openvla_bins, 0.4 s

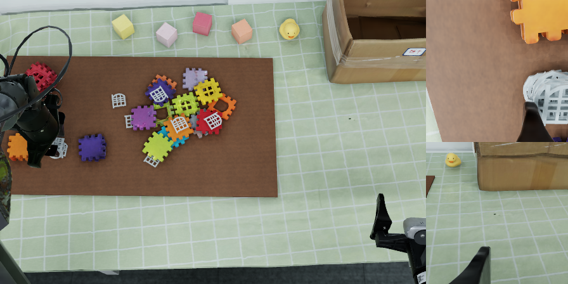R 333 102 805, 6 -73 68, 100 2 -6, 100. L -321 2 984, 0 36 93, 13 -93 35, 37. Camera 971, 0 -34 -94

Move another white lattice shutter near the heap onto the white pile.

128 128 128 128 128 128 255 137 112 112 129 140 159 91
